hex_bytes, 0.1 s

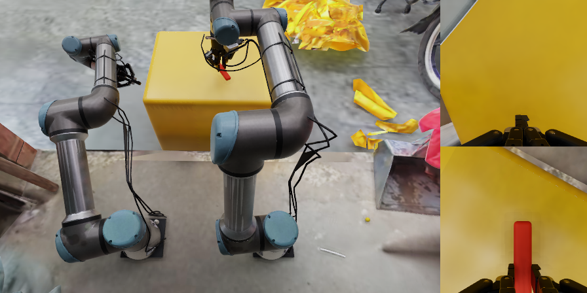R 12 778 785, 0 100 0, -88 0 -48, 23. L -382 958 856, 90 30 -32, 43 -52 74, 1. Camera 1261, 1 88 47, 100 -1 0

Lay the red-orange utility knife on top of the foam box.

804803801800800800FFF800800800800800800FF7
